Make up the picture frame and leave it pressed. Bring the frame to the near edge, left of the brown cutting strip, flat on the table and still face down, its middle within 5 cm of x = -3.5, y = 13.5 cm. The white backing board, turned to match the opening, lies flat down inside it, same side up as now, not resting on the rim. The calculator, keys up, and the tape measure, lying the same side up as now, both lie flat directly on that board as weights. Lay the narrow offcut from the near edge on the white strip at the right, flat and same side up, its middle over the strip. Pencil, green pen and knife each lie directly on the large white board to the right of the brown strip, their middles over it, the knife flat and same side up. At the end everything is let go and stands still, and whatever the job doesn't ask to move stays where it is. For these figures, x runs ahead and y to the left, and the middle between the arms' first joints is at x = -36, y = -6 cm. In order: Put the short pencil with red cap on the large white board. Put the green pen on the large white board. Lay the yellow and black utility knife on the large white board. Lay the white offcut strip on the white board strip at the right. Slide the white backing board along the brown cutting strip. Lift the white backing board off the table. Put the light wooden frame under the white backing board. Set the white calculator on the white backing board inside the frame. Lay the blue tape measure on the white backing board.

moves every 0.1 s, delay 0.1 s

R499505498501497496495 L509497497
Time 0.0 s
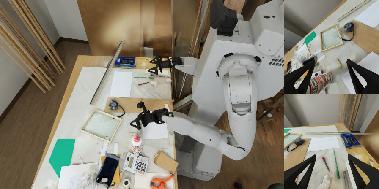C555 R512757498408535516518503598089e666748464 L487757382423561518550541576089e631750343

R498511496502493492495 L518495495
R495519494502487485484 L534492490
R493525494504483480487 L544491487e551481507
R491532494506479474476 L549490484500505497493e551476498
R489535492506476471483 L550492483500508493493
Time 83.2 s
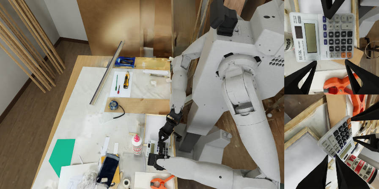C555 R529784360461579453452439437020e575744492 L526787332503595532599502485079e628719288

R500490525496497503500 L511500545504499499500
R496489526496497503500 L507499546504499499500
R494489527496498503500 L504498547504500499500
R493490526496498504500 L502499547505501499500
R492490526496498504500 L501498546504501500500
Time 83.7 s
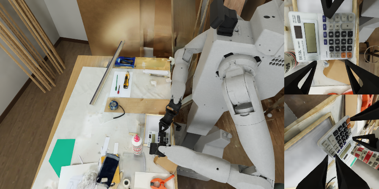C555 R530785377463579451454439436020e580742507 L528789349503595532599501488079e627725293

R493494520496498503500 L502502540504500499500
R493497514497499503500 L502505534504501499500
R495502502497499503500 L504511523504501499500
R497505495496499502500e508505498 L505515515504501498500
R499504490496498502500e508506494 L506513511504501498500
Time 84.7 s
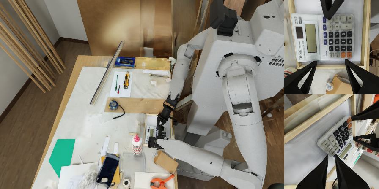C555 R528794389462578451455438435020e587740517 L526796361501594533599503489079e624731299

R501497495496499502509 L505500503503501498500
R502499498497499502509 L505500501502501499500
R503500501499499501510 L505500500
R504501505500499500506 L505500498
R504499507500500499505 L503499497
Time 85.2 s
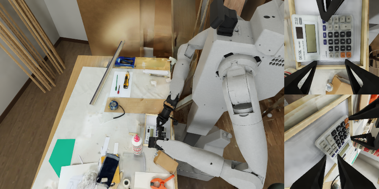C555 R527793388460575448458434437032e587740518 L527796361502594535599502489079e624731298

R504497507 L501499496
R503498504 L500499496
R502501504 L499499497
R501502503 L499500497
R501502503 L499500497
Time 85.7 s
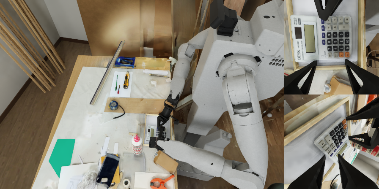C555 R528791388461575447458434438035e588740519 L528796361503593536599501488079e625731298

R501502503 L498500497
R501502502 L499500498
R501501502 L499500498
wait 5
R499491503 L500491498
R498482506 L499482497
R495470510 L499470496
R492463513 L499464495
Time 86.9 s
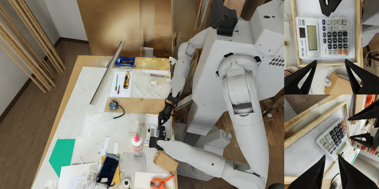C555 R530788390462576447457435437035e588739521 L528791360503593536599501488079e625729296

R482466517499505498500 L501463490501503500500
R475473520499509495500 L503465485501504499500
R464487523499514492510 L506469477501507499500e498473473
R456498525499517488510 L508472472502510499500e500467471
R445504530499522485515 L510475467501511499500
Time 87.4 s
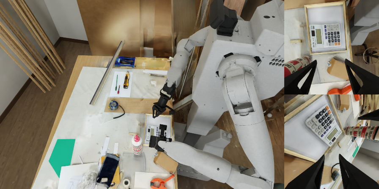C555 R518774399463578450442438446042e585736524 L528773352506592539598501481079e624721289

R439506532499525483510e489506482 L509477467501510499500
R436504530498525483514e485507476 L509483477501508498500
R437504527497525483510 L508489484501506498500e502482487
R440507528497526482514 L505495493501503499500e500486490
R438506529498526482510 L502499496
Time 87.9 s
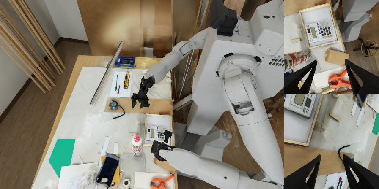C555 R487777418470588464409462483064e577736516 L532763339514591539594500467079e626711280

R433502530498526483514
R432499529498525484510
R441499524498522485512
R450500520498519487507
R464500513499513491506e475490473
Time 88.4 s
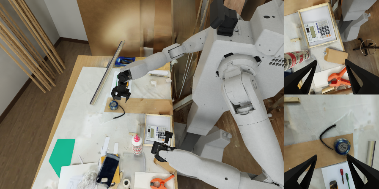C555 R457779434484594471404492526085e561732503 L532762339514591539594500467079e626709279

R474499508499509494500e482493477
R489502501500505497500
R498501496
R501501497
hold
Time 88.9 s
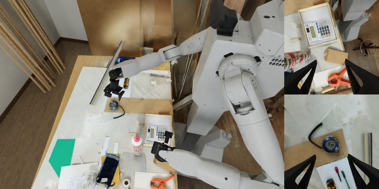C555 R448779438488595472407499537089e554729496 L532762339514591539594500467079e626709279

hold
R499509493
R497516486
R497526482
R499533482
R501531489
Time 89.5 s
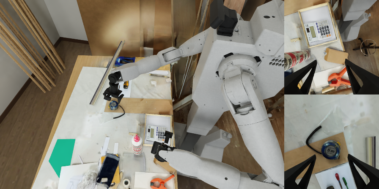C555 R446785433487595472407499538089e554730491 L532762339514591539594500467079e625709279

R502526495
R500518499e503505486
R500514500e502504488
R500507499499500500461
R501503496499500499461
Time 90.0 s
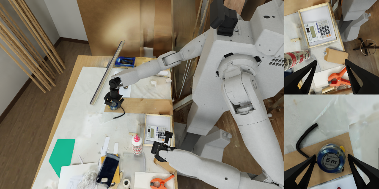C555 R446796432488595472407499538082e555732484 L532762339514591539594500467079e625709279

R500501498500500500476
R500500499500500500482
R501500499500500500482
R500500499500500500482
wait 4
R500489499
R500479500
R503466500500499500490
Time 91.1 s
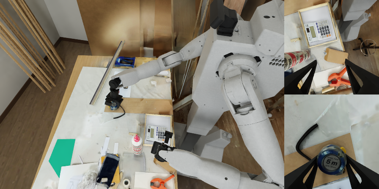C555 R447795431489595472407501538069e555732484 L532762339514591539594500467079e625709279

R503455500500498501490
R515461495500494502490
R528475493500490503490
R547491487500486501490e526515518
R562503480500484499490e532519514
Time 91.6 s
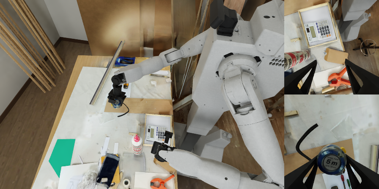C555 R457779425491595470404500527069e558733492 L532762339514591539594500467079e625709279

R566506477500483500490
R566502476500482500490
R561497479500482501490
R558495480500483502490
R559497479500483501490
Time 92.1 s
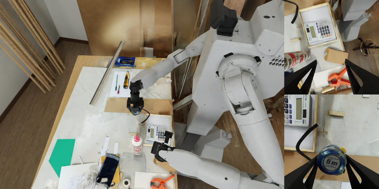C555 R491782412503595469400501495069e572741499 L532762339514591539594500467079e625709279

R561499479500483501490
R557499480500484501490
R554498481500485500490
R539498487500489500490
R523496492499492501490
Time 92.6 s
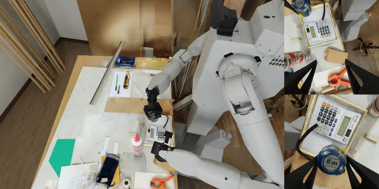C555 R522783401512595471406502467069e579743503 L532762339514591539594500467079e625709279

R507497498500497502490e496496507
R500498502e495495507
R495497504
R494496503
R496496502
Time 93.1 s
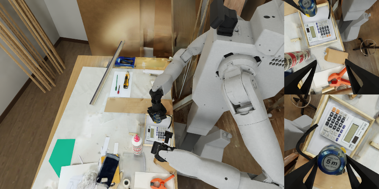C555 R526783399512595472408501462069e579743504 L532762339514591539594500467079e625709279

R496497502
R497497502
R498498502
hold
hold
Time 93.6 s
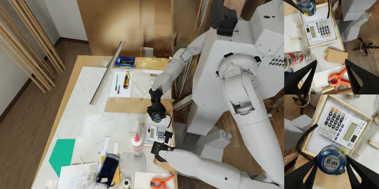C555 R525782400511595472407500462069e579743505 L532762339514591539594500467079e625709279

hold
R500510502
R500520504
R501526504500499499490
R504528504
R504521501
R504516500
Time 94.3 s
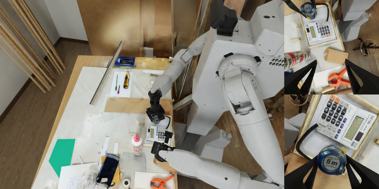C555 R524791402511595472407500462069e582744505 L532762339514591539594500467079e625709279

R503512499
R502513500
R503509499500500499518e499499501
R503505499500500500518e498498502
R503503500500499500515
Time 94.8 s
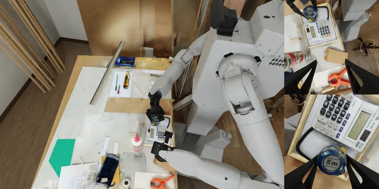C555 R525795401511595471407499462078e583744505 L532762339514591539594500467079e625709279

R501503501
R501503501
R501503501
R501502500
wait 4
R500490500
R500480500
R499469501
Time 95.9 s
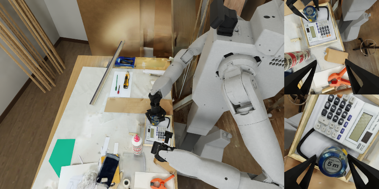C555 R525794401512595471408500462086e582744505 L532762339514591539594500467079e625709279

R498461501
R493460508
R491462513
R485463524
R481463533e480474531
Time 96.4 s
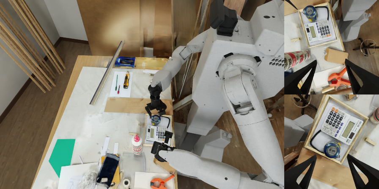C555 R524776404512595471408500461086e576739510 L532762339514591539594500467079e625709279

R479464538e480469536
R475463541
R481471532
R489480521
R499493509e492485513
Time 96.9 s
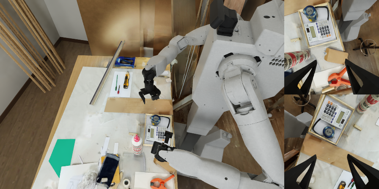C555 R513759421510595471407499463086e569728522 L532762339514591539594500467079e625709279

R501498502e493489508
R498497502
R497496502
hold
hold
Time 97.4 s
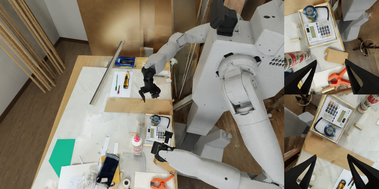C555 R514758422511595471408499462086e568725526 L532762339514591539594500467079e625709279

hold
hold
hold
hold
hold
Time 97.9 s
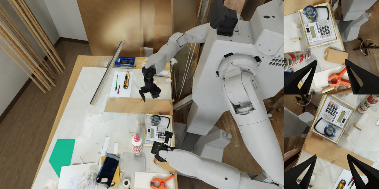C555 R514758422511595471408499462086e568725526 L532762339514591539594500467079e625709279

hold
hold
hold
hold
hold
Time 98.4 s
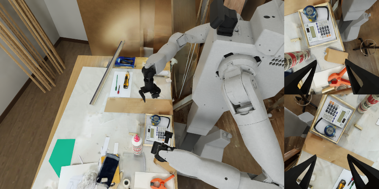C555 R514758422511595471408499462086e568725526 L532762339514591539594500467079e625709279

hold
hold
hold
hold
hold
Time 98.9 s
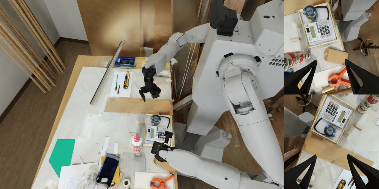C555 R514758422511595471408499462086e568725526 L532762339514591539594500467079e625709279

done
